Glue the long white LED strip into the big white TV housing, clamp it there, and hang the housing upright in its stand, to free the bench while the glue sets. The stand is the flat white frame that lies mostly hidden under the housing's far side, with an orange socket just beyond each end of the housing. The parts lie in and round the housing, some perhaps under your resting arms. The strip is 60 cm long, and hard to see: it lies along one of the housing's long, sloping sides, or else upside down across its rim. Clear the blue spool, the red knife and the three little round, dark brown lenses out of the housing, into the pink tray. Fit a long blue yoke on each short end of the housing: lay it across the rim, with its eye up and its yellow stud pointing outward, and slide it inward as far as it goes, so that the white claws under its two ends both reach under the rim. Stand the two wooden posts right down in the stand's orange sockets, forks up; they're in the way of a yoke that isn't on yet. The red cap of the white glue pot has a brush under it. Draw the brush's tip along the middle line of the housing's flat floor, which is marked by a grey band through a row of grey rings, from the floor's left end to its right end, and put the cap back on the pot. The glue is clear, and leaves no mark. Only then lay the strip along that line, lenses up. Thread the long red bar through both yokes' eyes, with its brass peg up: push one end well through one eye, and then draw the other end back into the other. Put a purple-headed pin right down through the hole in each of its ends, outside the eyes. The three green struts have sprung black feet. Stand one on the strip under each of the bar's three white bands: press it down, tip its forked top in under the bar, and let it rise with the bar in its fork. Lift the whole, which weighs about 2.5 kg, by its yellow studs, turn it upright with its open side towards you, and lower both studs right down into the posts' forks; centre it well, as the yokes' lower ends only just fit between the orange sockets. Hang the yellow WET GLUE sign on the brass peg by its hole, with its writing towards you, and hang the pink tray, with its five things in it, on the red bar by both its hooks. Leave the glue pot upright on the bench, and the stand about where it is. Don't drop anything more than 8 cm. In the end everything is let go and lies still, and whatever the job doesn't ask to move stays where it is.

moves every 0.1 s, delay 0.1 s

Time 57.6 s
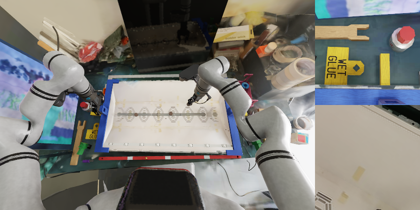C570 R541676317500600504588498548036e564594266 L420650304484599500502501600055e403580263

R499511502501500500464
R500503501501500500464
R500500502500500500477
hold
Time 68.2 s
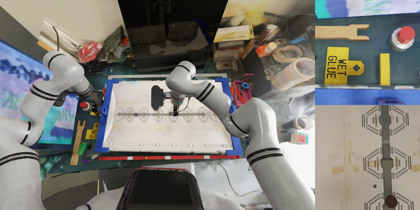C570 R512668302500600500503500600035e553590268 L420650304484599500502501600055e403580263

R489527499
R496523499
R499520499
R500512499500500500465
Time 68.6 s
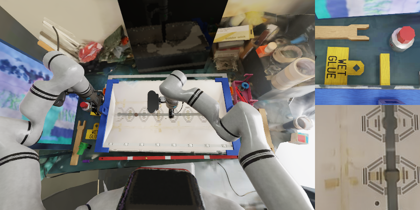C570 R508679302500600500503500600035e547593267 L420650304484599500502501600055e403580263

R500505499500500500465
R500501500500500500477e501494503
R501500500500500500480e501494503
R501500500500500500480
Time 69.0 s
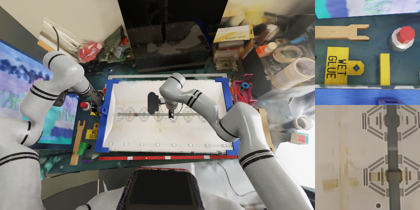C570 R508680302500600501502500600020e547593267 L420650304484599500502501600055e403580263

R501500500500501500480
hold
R501488500
R501475500
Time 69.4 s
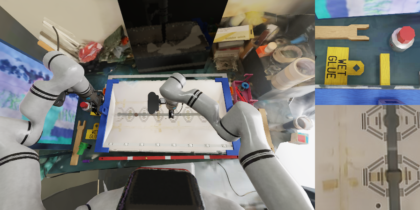C570 R508678302500600500503500600020e549592267 L420650304484599500502501600055e403580263

R510475501
R520482500
R535494498
R543501498
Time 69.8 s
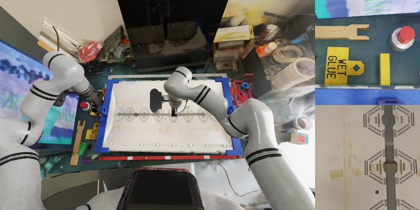C570 R514671301499600501503499600020e556591268 L420650304484599500502501600055e403580263

R539512498
R529517498
R513520499
R505520500
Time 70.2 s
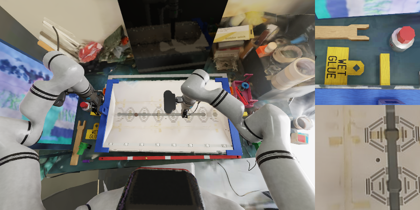C570 R526677301500600501503499600020e565595265 L420650304484599500502501600055e403580263

R500513499
R500505499
hold
hold
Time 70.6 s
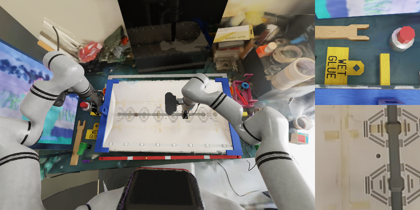C570 R526680301499600500503500600020e565595265 L420650304484599500502501600055e403580263

hold
R501487500
R501473500
R512467507499500500490
R525470513497500500490
R544473522495502500490
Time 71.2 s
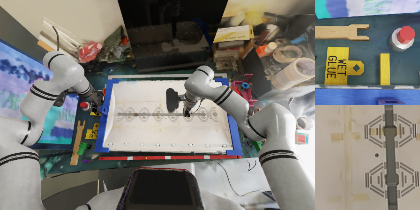C570 R531669303499600498502502600020e567590267 L420650304484599500502501600055e403580263

R553475528495502501490
R560478529496503501490
R560481527498503501490
R563488524502504499490
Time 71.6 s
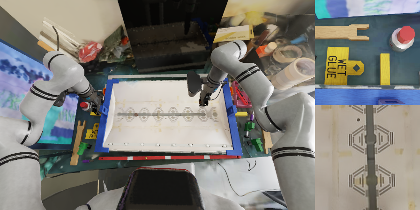C570 R551662311498600492503508600020e572581269 L420650304484599500502501600055e403580263

R564494520506504498490
R567498519509503497490
R570499521510503496490
R569499523512503496490
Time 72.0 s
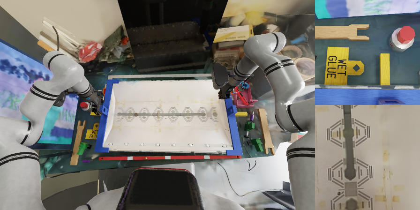C570 R576660320501600500506500600020e581577267 L420650304484599500502501600055e403580263

R568500523513503496490
R567509520515503497490
R565517517516503498490
R557521507516502497490
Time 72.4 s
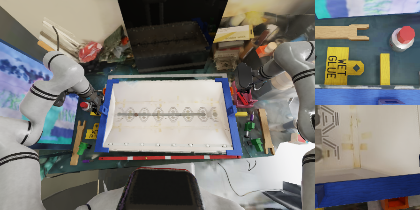C570 R606663330506597523508477597020e594580258 L420650304484599500502501600055e403580263

R547520503517502497490
R535516499514501498490
R529513496510501498490
R513505499505501500490
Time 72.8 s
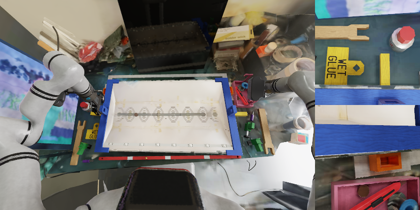C570 R621670331510590542508457590020e603587246 L420650304484599500502501600055e403580263

R504502499
R498499502
R498499501
hold
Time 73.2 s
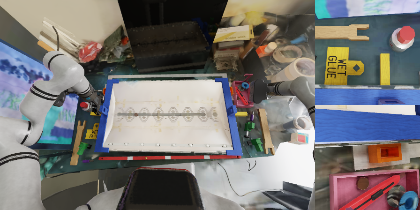C570 R622670331510590542509457590020e603589244 L420650304484599500502501600055e403580263

hold
R499513500
R498526499
R497531498
R497527499
R498516500
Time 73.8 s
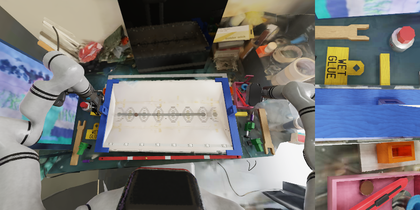C570 R622679332511589544508455589020e601592245 L420650304484599500502501600055e403580263

R500500500500500500490
R500500500
R501504497
R498500499
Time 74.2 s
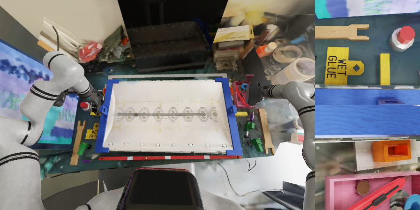C570 R622679332511589544509455589020e601592245 L420650304484599500502501600055e403580263

R500497501
hold
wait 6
R500500500500500500514
R500500500500500500507
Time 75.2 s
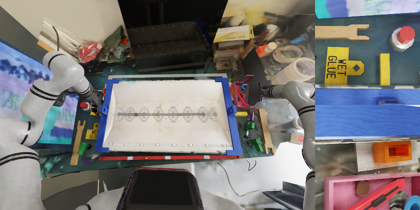C570 R622678332511589544508455589021e601592245 L420650304484599500502501600055e403580263

R500500500500500500505
hold
R499492500
R499484499
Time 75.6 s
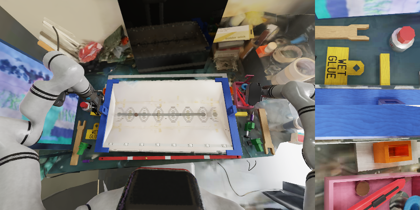C570 R622677332510589544509455589027e601591245 L420650304484599500502501600055e403580263

R500475499
R501471496
R495468496499500501509
R491470495497500502509
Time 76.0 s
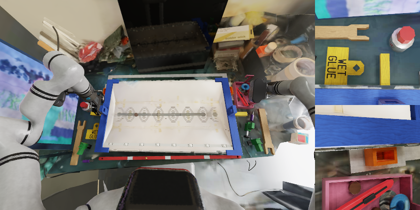C570 R621667332510589544509456589028e604587244 L420650304484599500502501600055e403580263

R471475497492499506506
R453478500488499509500
R437485500486498512500
R432492497486498512500
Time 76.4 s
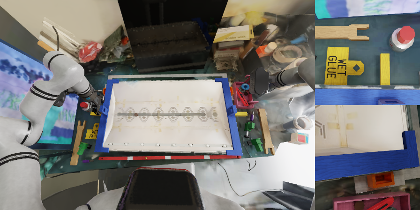C570 R605658330499596529513471595035e600580252 L420650304484599500502501600055e403580263

R428497493487498512500
R427499491489498512500
R429500487490498512500
R430501485490498512500
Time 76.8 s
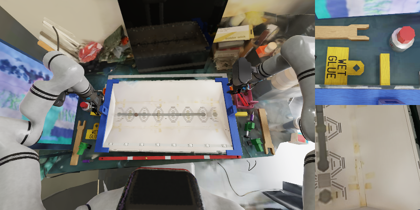C570 R577657326482597513514490598035e590578262 L420650304484599500502501600055e403580263

R430501485491499512500
R429500484492499512500
R429500485493499512500
R430500487494500512500
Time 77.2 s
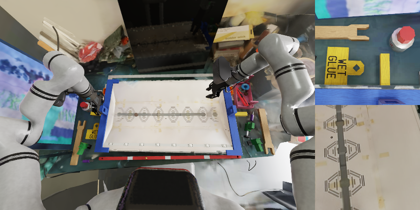C570 R553657321467595503514502599035e583580266 L420650304484599500502501600055e403580263

R430500485498501511500
R431501481501502510500
R434503477502502509500
R436503476503502508500
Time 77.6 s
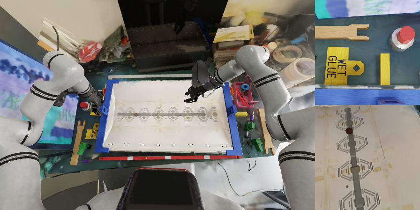C570 R522656314453588503518507598035e579590263 L420650304484599500502501600055e403580263

R435502476504502508500
R435503476503503508500e482535483
R437510476504504508500e478537479
R438516475504504508500
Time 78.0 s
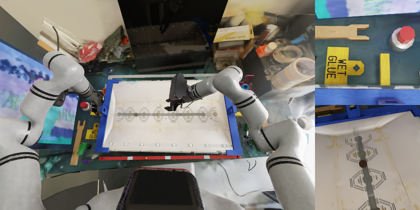C570 R496658305444582510522503597035e574603256 L420650304484599500502501600055e403580263

R449522477504504507500
R459523482504504506500
R471519487502504504500
R478513490502503503500e498507492
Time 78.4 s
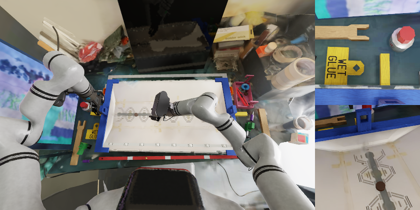C570 R480667298439578517527500596035e568613248 L420650304484599500502501600055e403580263

R488506495e503500499
R498501500
R501499503
R500499501
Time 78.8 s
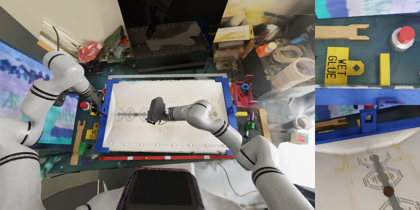C570 R477669296439577519528499596035e567614247 L420650304484599500502501600055e403580263

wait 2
R487501504500501501500
R474504507500502502500
R464506508500502502500
R461507508499502502500e477490516
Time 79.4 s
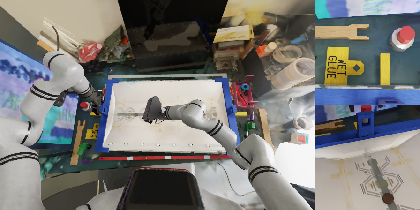C570 R471670299438576520530500595035e563614248 L420650304484599500502501600055e403580263

R466510507e482488517
R474513507
R482515505
R483513501
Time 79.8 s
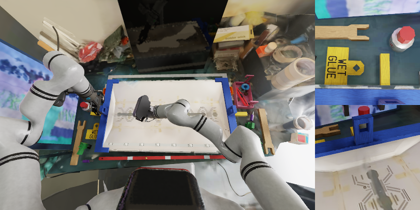C570 R460676302438576521532500595035e555610253 L420650304484599500502501600055e403580263

R490506501500500501465e498491509
R495500499500500501465e505490511
R501498503501500501477
R500498502501500501480
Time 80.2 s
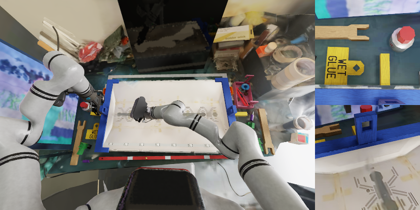C570 R457678302437575520532501595020e553608256 L420650304484599500502501600055e403580263

R499500500500500500480
R499500500500500500480
hold
hold
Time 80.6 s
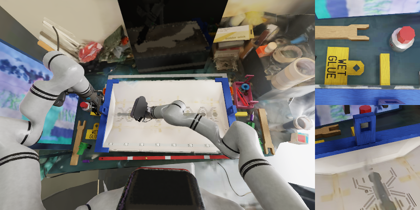C570 R457678303437575521532501595020e553608256 L420650304484599500502501600055e403580263

hold
R500486499
R500473499
R510472504501499497490
R521479507500499494490e515479518
R540487511500499490490e521475519
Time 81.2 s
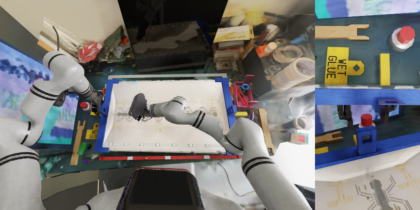C570 R459669302438576520531501595020e557604259 L420650304484599500502501600055e403580263

R554491513500498487490
R565494515499498485490
R567492516498498484490
R569491517498499483490
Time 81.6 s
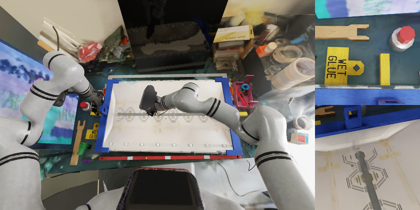C570 R480666306453587516528498596020e565595265 L420650304484599500502501600055e403580263

R569491517499499483490
R569491516499498484490
R569491516498498484490
R568491516498499483490e506482505
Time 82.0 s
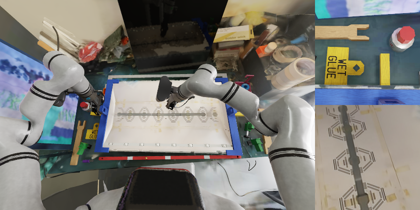C570 R508663312473596512524494597020e571585269 L420650304484599500502501600055e403580263

R568491515498499483490e504484504
R568492513498499483490
R569492514498499484490
R568492514499499484490
